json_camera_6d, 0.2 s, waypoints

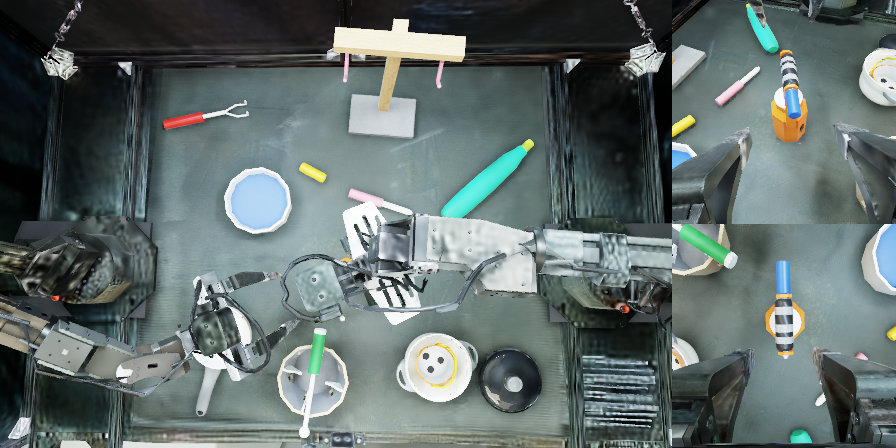R 36 67 623, -26 23 94, -39 -91 12, 44. L -81 115 649, 82 -29 48, 39 91 -11, 65. Camera 843, -3 -11 -99
{"right": {"position": [0.036, 0.067, 0.623], "rotation": [-0.885, 0.333, -0.327, -0.388, -0.914, 0.120], "gripper": 0.044}, "left": {"position": [-0.081, 0.115, 0.649], "rotation": [0.409, -0.284, -0.867, 0.392, 0.913, -0.114], "gripper": 0.065}}

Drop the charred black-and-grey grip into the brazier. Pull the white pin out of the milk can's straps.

{"right": {"position": [0.033, 0.069, 0.633], "rotation": [-0.879, 0.348, -0.325, -0.402, -0.908, 0.115], "gripper": 0.045}, "left": {"position": [-0.072, 0.114, 0.653], "rotation": [0.405, -0.291, -0.867, 0.405, 0.907, -0.115], "gripper": 0.038}}
